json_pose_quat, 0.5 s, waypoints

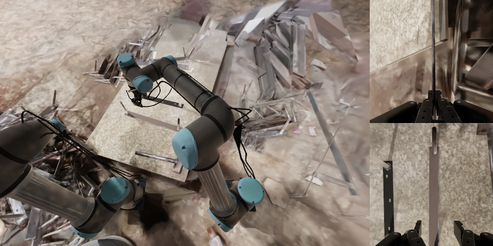R 493 246 289, 0 0 -100, -94 33 0, 58. L 358 767 117, 45 -28 -85, -72 46 -53, 7. Camera -98 -27 1077, 49 2 -87, 1 -100 -2
{"right": {"position": [0.493, 0.246, 0.289], "rotation": [0.001, 0.578, -0.816, 0.000], "gripper": 0.058}, "left": {"position": [0.358, 0.767, 0.117], "rotation": [0.136, -0.463, 0.843, -0.238], "gripper": 0.007}}

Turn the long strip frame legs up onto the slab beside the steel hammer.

{"right": {"rotation": [0.000, 0.578, -0.816, 0.000]}, "left": {"position": [0.396, 0.791, 0.131], "rotation": [0.110, -0.548, 0.802, -0.209], "gripper": 0.000}}
